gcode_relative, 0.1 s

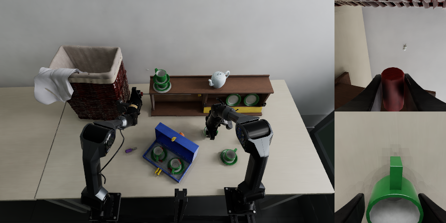R 346 -210 35, 2 9 -100, -99 13 -1, 58. L 527 162 150, 95 -9 -31, 31 -2 95, 23. Camera -158 4 998, 55 0 -83, -3 -100 -3

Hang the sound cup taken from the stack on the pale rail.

T1 G91 G1 X0.0 Y0.2 Z0.6 A0.0 B0.0 C0.0 S42.3
T2 G91 G1 X0.0 Y0.0 Z0.0 A0.0 B0.0 C0.0 S12.2
